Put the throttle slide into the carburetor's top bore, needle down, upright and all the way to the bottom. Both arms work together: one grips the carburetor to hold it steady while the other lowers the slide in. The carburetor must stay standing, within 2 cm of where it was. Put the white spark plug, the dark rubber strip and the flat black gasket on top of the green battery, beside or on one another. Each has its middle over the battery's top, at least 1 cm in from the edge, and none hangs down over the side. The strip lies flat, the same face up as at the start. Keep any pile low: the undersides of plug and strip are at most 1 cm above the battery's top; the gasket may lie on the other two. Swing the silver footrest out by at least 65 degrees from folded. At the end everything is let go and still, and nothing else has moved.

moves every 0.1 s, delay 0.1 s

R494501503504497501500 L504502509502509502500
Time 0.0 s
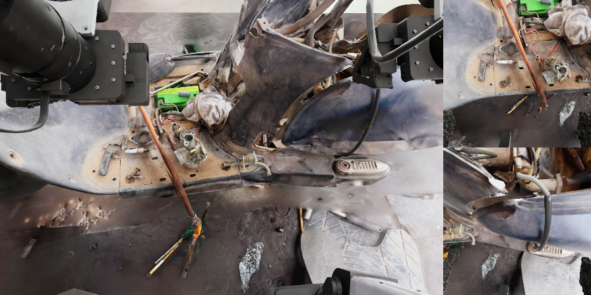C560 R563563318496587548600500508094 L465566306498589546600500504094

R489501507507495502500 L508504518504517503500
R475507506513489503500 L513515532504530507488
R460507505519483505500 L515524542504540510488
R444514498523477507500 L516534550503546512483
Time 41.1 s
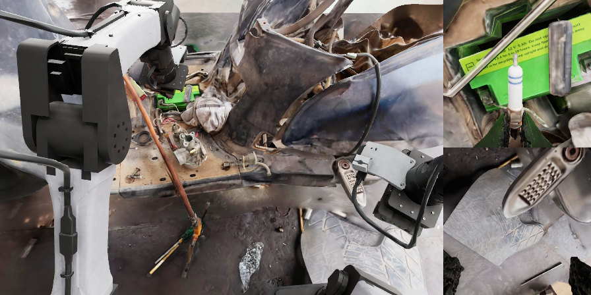C560 R582610290513598517556479580079 L472633365502598518598501480011

L509508511502504496500
L509502513503504496500
L509497514505504496500
L509497514505503496500
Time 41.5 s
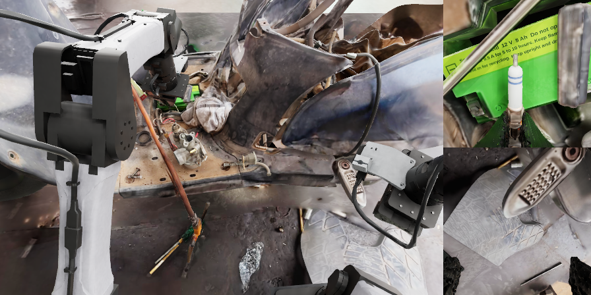C560 R582610290513598517556479580079 L472639364502599514598501479011

L509497512504503496500
L509497512504503496500
L509497512504503496500
L509497512504503496500
L508498510504503496500
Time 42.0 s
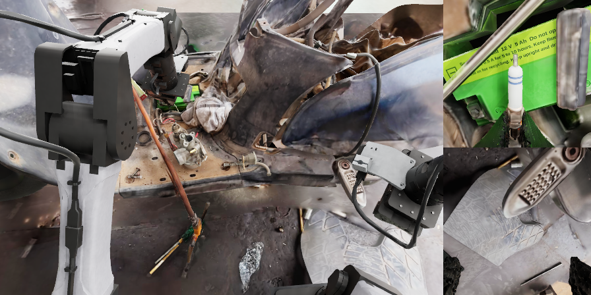C560 R582610290513598517556479580079 L472639365502599514598501479011

L507498508503502497500
L506498507503502497500
L504498506503501498500
L502499504
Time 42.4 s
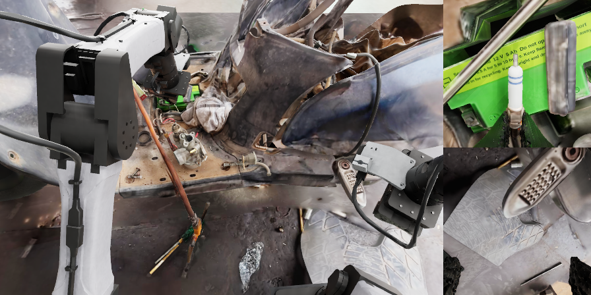C560 R582610290513598517556479580079 L474638366505599516597499477011

L501499503
hold
L498500498
L497500497
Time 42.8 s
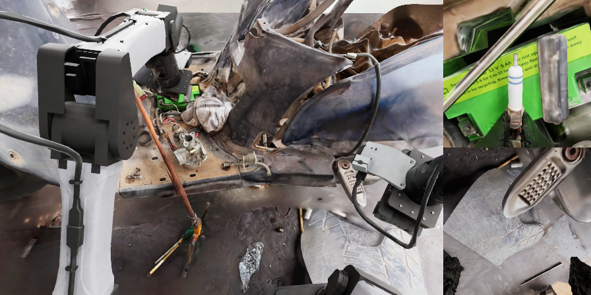C560 R582610290513598517556479580079 L475638368507598518597498476011

L497500497
L497500497
L497500497
L497500497
L497500497
L497500497499500501514
L497500497499500501508
L498500497
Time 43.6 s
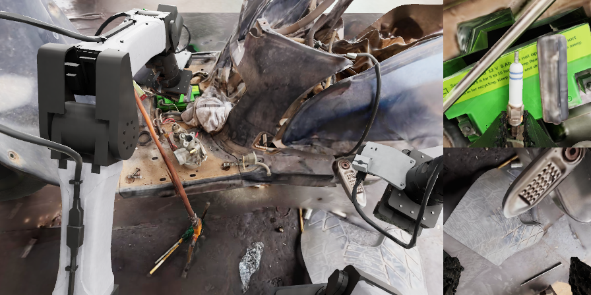C560 R582610290513598517556479580079 L475638368507598518597498476018

L498500498
L498500498
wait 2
L500493498
L500487497501500499500
L500475498503501499500
L499462499506502499500
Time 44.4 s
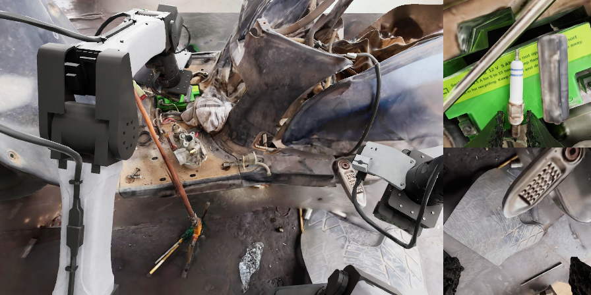C560 R582610290513598517556479580079 L475638367506598518597498476019

L494452490508509501500
L489444481509515501500
L481439461508525502500
L474438450507533502500
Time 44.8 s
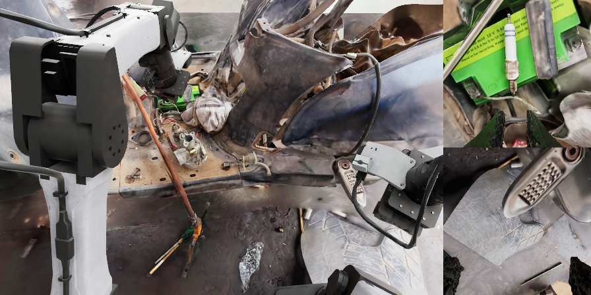C560 R582610290513598517556479580079 L473630360506598518594500466019

L473452450502540502514
L477464458499545501514
L483486470496549502527
L486503474493550503520
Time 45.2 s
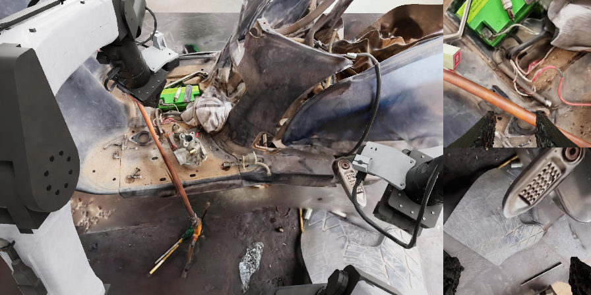C560 R582610290513598517556479580079 L464617346509598517576504436037

L484515474494537501511
L481524473495524499500
L483525472495512498500
L488512482499506497500
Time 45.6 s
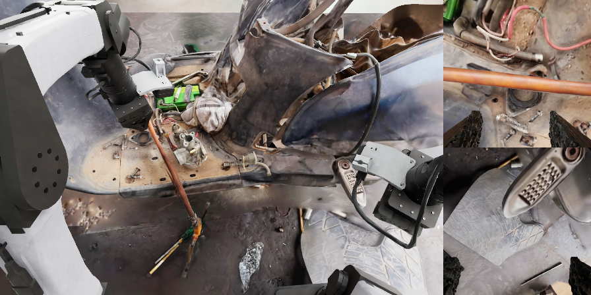C560 R582610290513598517556479580079 L457625336510599501551496414052

L496495499505503497500
L500487507507502497500
L501485509507501497500
L501486508506500497500
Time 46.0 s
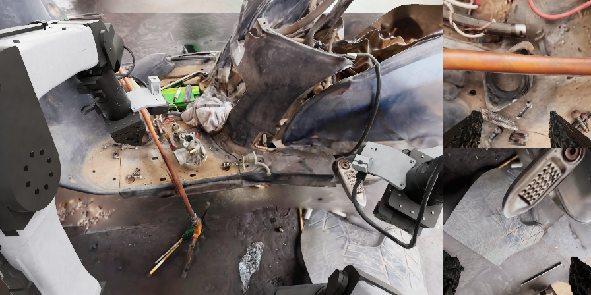C560 R582610290513598517556479580079 L455629331510599498547493412052

L501487506506499497500
L501487506505499497500
L501488505504499498500
L501493504503500498500
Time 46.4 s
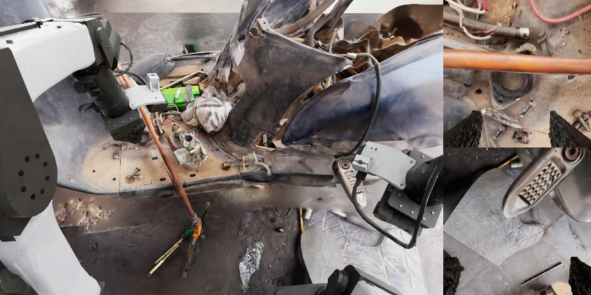C560 R582610290513598517556479580079 L455627332511599501547496412052

L501496503
L501497503
L500498503
L500498502
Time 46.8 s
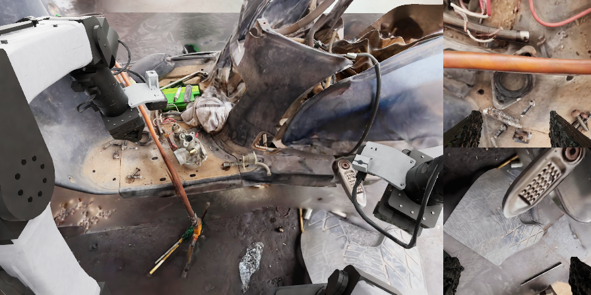C560 R582610290513598517556479580079 L455626333513599502547496412052

L500498502
L500498502
L500499502
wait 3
L501504506502500500500
L502508511504499500500
L504518509503499499500
L506529503
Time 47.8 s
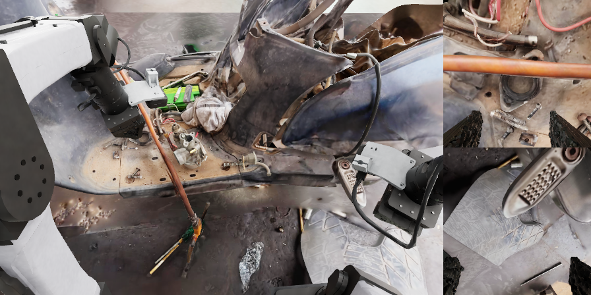C560 R582610290513598517556479580079 L455626335513599506547500412052

L507534497497500499500
L507536493495500499500
L506534493494499499500
L506536489492500499500
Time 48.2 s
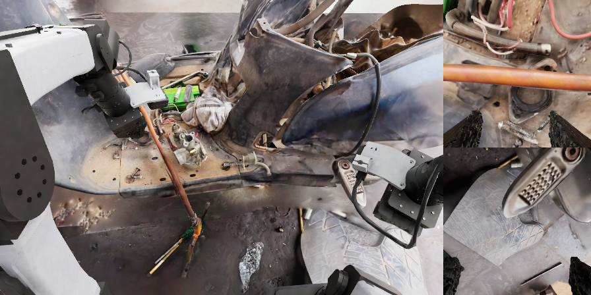C560 R582610290513598517556479580079 L455629337513599511547503412052

L506533487491500499500
L506529487492500499500
L506524488493500499500
L506524488493499499500
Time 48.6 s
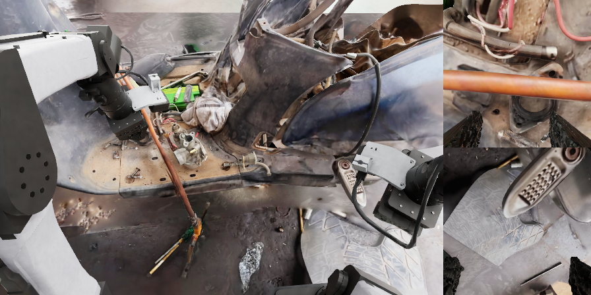C560 R582610290513598517556479580079 L455632337513599510547503412052

L506523488493500499500
L506523487492500499500
L506520489493500499500
L505512493495499499500
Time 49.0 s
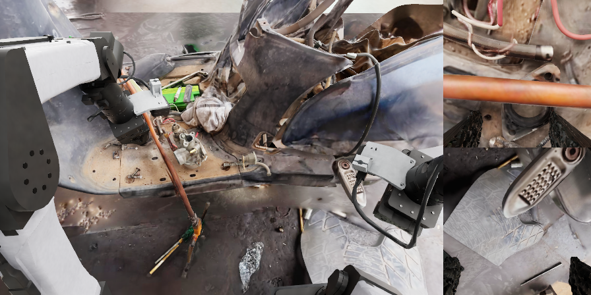C560 R582610290513598517556479580079 L456635336513599508547500412052

L500500500500500500500
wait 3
L501499496498500500500
L502498493497499500500
L503498493496500500500
L504497492496500500500
L504497492496500500500
L504497492496500500500
L504499493496500500500
L504500494497500500500
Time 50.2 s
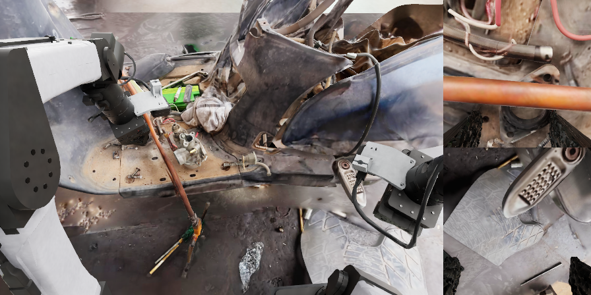C560 R582610290513598517556479580079 L456635336514599507547500412052

L503502495
L501504497
L502506497
L502508497
L502509496
L502511496497500500500
L502511496
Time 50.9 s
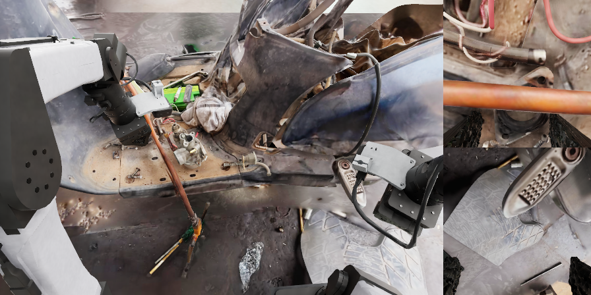C560 R582610290513598517556479580079 L457635335514599506547499412052

L502511496
L502510496
L502511496
L502511496
L502511496
L502511496
L502511496
L502510496
L502510496
L502511496
L502511496
L502511496
L502507495498500500500
L502504494499500501500
L502500493500500501500
L502497492
L502497492
L502497493
L501497494
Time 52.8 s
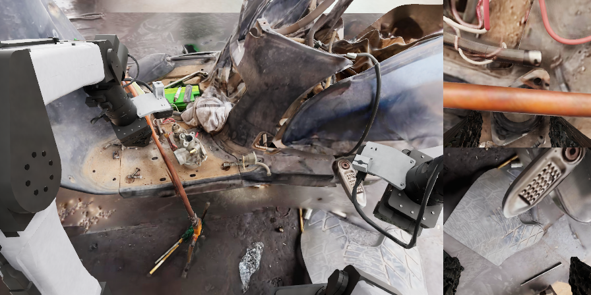C560 R582610290513598517556479580079 L457635335513599506547499412053

L499496496
L499497498502499501500
L499499499
L499501501
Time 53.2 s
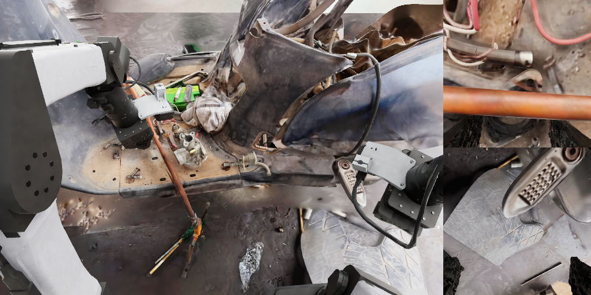C560 R582610290513598517556479580079 L458636333514599505547498412053

L499499505504500501500
L499501504503500501500
L499503504503500501500
L499503504503500501500
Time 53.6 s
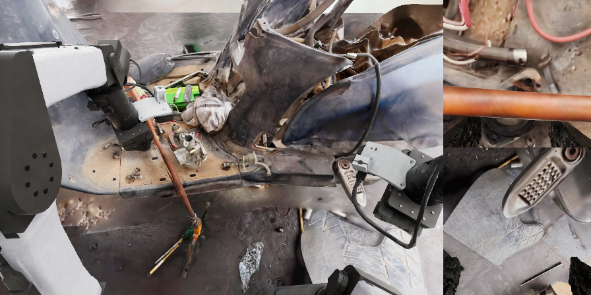C560 R582610290513598517556479580079 L458636333514599504547497412053

L499503504
L499503503
L499503503
L499503503
L499503503
L499503503
L499503503
L499503503
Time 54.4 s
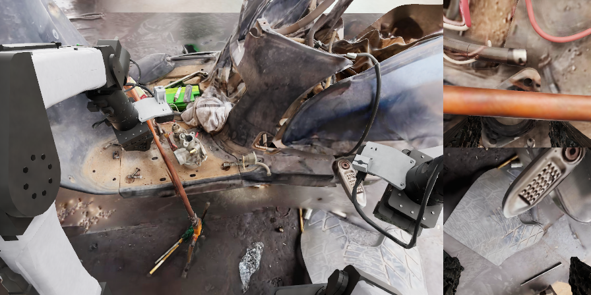C560 R582610290513598517556479580079 L458636333514599505547498412053

L499504503
L499503503
L499503503
L499503503
L499503503501500501494
L499503503501500501494
L499503503501500502488
L498503504501500502488
L498503503501500502488
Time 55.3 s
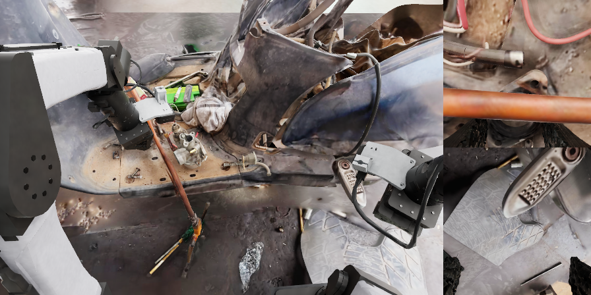C560 R582610290513598517556479580079 L459636332514599505547498412043

L497503504501500502488
L497503504501499502494
L497503503501500502494
L497503503501500502494
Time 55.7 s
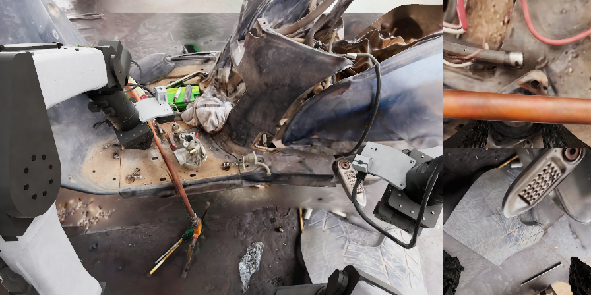C560 R582610290513598517556479580079 L459636332514599505547498412042

L498503503501500501504
L498503503
L498503503
L498503503
L498503503
L498503503
L498503503
L498503503
L498503503
L498503503
L498503503
L498503503
L498500501
L498496499500500501500
L498493500
L498490501501500501500
L493489499
L488489496501502501500
L481488492501500501500
L475487488501499501500
L474474487503493500500
L478462487505489500500
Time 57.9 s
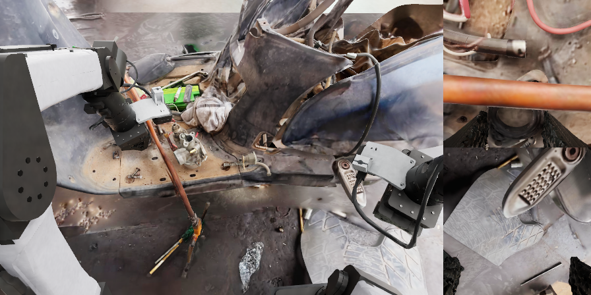C560 R582610290513598517556479580079 L456636331513599506548499412042

L488447498508478499500
L495437507511467498500
L505444519509457495500
L513452531508451494500
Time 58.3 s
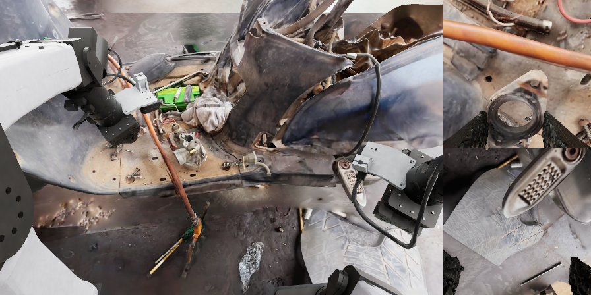C560 R582610290513598517556479580079 L452626332511598517565506424042

L525462537507448492500
L531471536505446491500
L532485535501446491500
L532491536500447491500
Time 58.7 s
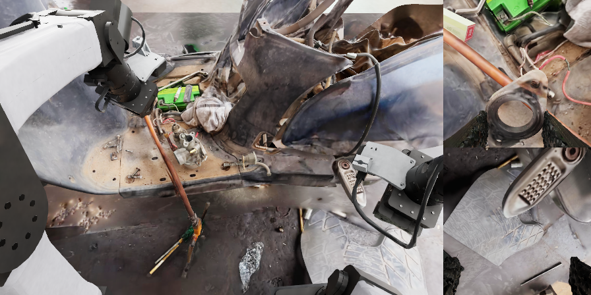C560 R582610290513598517556479580079 L462616343506595529592506461042

L529494539499454492500
L526495540498461494500
L520498543498469495500
L516501543497475496500
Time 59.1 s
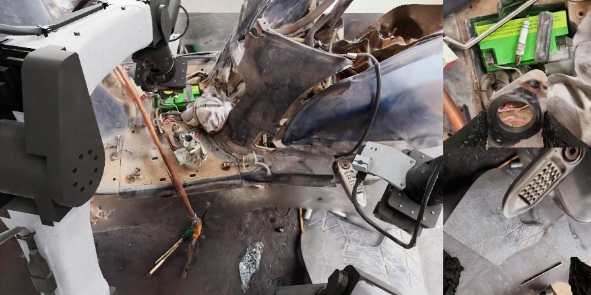C560 R582610290513598517556479580079 L475618358502595531600498499042

L510509534497482498500
L506515527497488499500
L500524510494492501500
L496529501492495502500
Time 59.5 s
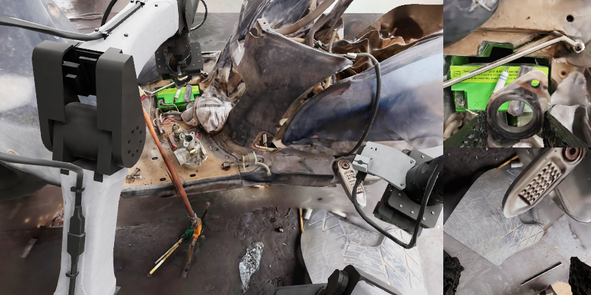C560 R582610290513598517556479580079 L481624372501595531599494515042

L494525496492497503500
L495519497494498503500
L495510499496499502500
L495504500497499502500
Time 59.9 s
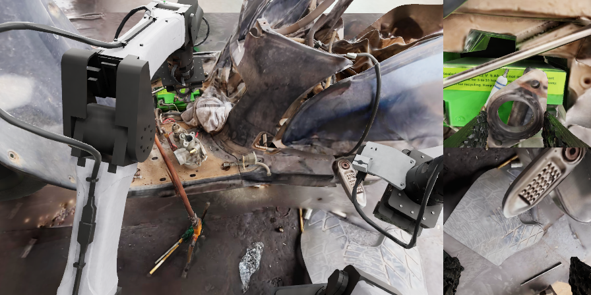C560 R582610290513598517556479580079 L481635372499597524598497518042

L495500500
L495500499498499502500
L494500497498499502500
L494499497498499502500
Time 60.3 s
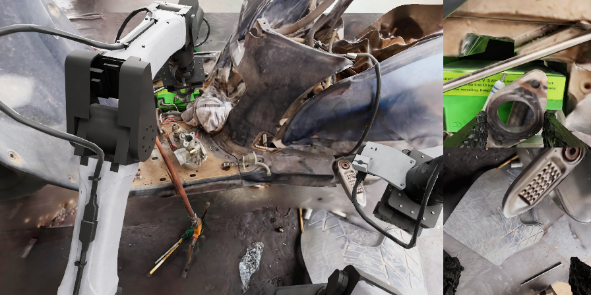C560 R582610290513598517556479580079 L481635372499597524598496518042

L494500496497499502500
L494500496497499502500
L494500497498499502500
L495499497
L495500497
L496500497
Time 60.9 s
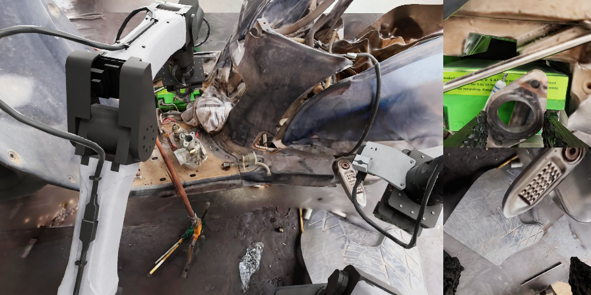C560 R582610290513598517556479580079 L481635372498597523598498518042

L498500499
hold
hold
hold
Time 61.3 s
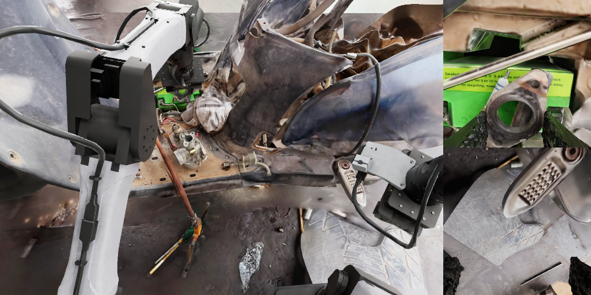C560 R582610290513598517556479580079 L480636371497597522598499519042

hold
hold
L501499501500500500514
L501499501500500500509
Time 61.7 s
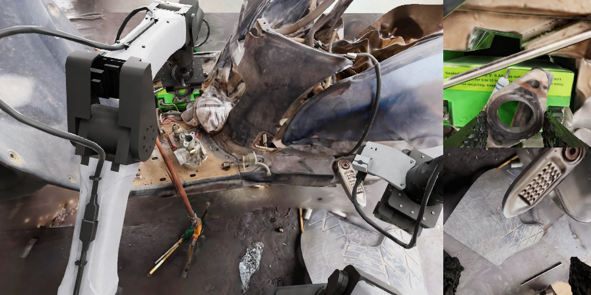C560 R582610290513598517556479580079 L480636371497598522598499519044

hold
hold
hold
hold
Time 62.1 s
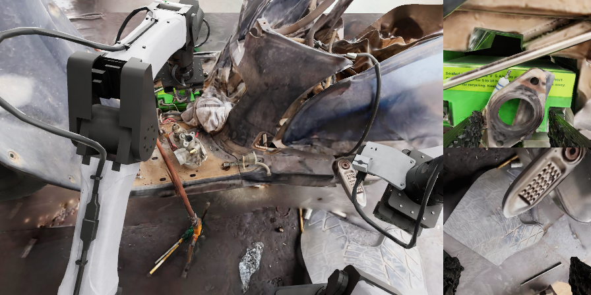C560 R582610290513598517556479580079 L480636371496598521598499519051

hold
L500492501501500499500
L500486500502500499500
L500474502505500499500
L501463503508500498500
L500450495510500499500
L498437486513500499500
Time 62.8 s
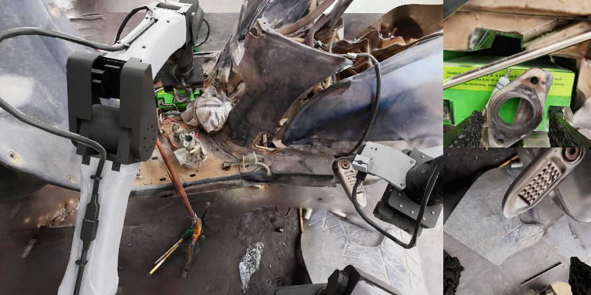C560 R582610290513598517556479580079 L480635371496598521598499519051

L496429474514500500500
L496428470515500500500
L500442477513500500500
L503458485511501500500
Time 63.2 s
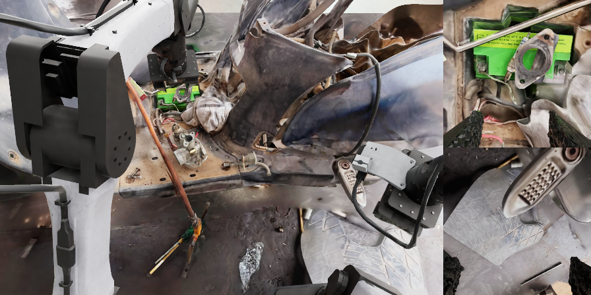C560 R582610290513598517556479580079 L478619360496596527598499520051

L504476495508501500500
L502487497506501500500
L502488500506500500500
L502486501506500499500
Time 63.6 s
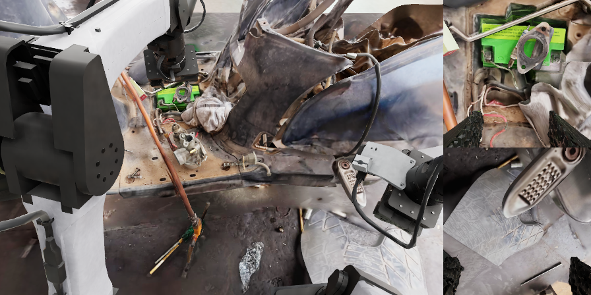C560 R582610290513598517556479580079 L478614357495596529598499519051

L503483503507500499500
L503483503507501499500
L503483502506501499500
L502487502505501500500
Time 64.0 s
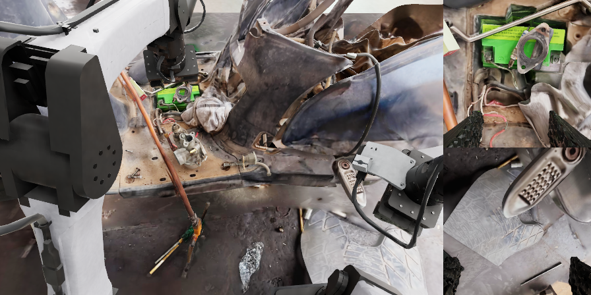C560 R582610290513598517556479580079 L478613357496595531598498519051

L501494502
hold
L500504499
L500503499
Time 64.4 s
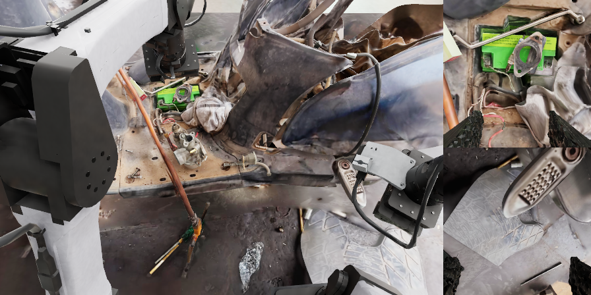C560 R582610290513598517556479580079 L478610358496593536598497519051

L500503500
L500503500
L500503500
L500503500
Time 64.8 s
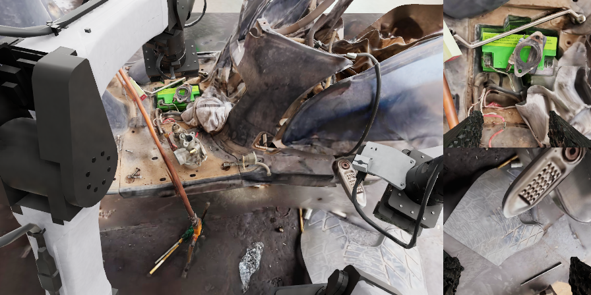C560 R582610290513598517556479580079 L478610358496593535598497519051

L500502500
L500502500
L500502500
L500502500
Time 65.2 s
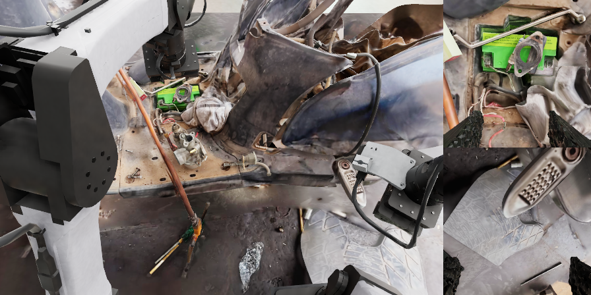C560 R582610290513598517556479580079 L478610358496593535598497519051

L500502500
L500502500
L500502500
L500502500
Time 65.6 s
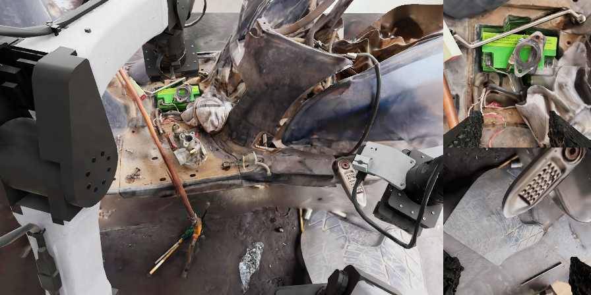C560 R582610290513598517556479580079 L478610358496593535598497519051

L500502500
L500502500
L500502500
L500502500
L500502500
done
